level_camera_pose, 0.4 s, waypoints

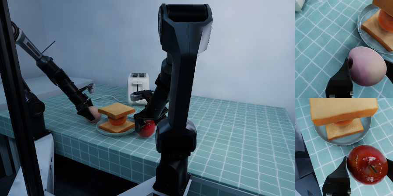R -6 321 687, -31 86 40, 79 0 61, 72. L -253 332 829, 57 82 9, 15 1 -99, 73. Camera 371, 0 29 96, 100 0 0
R499580422469586540579500561072 L437583457557582509515501401073

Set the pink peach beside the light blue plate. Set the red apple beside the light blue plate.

R499582422470587539579500561093 L436584457557582509514500401094
